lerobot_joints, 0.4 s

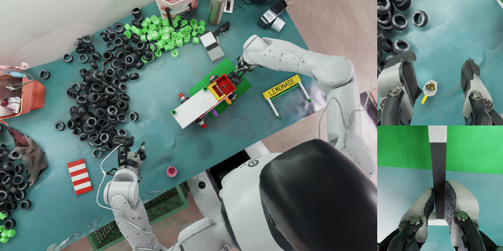R joints -3 -56 -29 -62 -63 -54 14, 470 -269 42, -2 7 -100, 95 30 0, 12. L joints 105 -46 -115 -125 31 -20 -69, 370 340 257, 56 -32 -77, -49 -87 0, 49. Camera 296 130 1265, 4 -2 -100, -48 -88 0
{"right_j1.pos": -2.7, "right_j2.pos": -55.6, "right_j3.pos": -28.9, "right_j4.pos": -61.9, "right_j5.pos": -62.9, "right_j6.pos": -53.6, "right_j7.pos": 13.9, "right_grip.pos": 10, "left_j1.pos": 104.7, "left_j2.pos": -46.0, "left_j3.pos": -114.8, "left_j4.pos": -125.2, "left_j5.pos": 30.5, "left_j6.pos": -20.0, "left_j7.pos": -68.7, "left_grip.pos": 41}

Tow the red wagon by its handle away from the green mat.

{"right_j1.pos": 0.2, "right_j2.pos": -56.3, "right_j3.pos": -37.4, "right_j4.pos": -54.9, "right_j5.pos": -68.6, "right_j6.pos": -52.5, "right_j7.pos": 0.3, "right_grip.pos": 0, "left_j1.pos": 104.7, "left_j2.pos": -46.0, "left_j3.pos": -114.8, "left_j4.pos": -125.2, "left_j5.pos": 30.5, "left_j6.pos": -20.0, "left_j7.pos": -68.7, "left_grip.pos": 41}
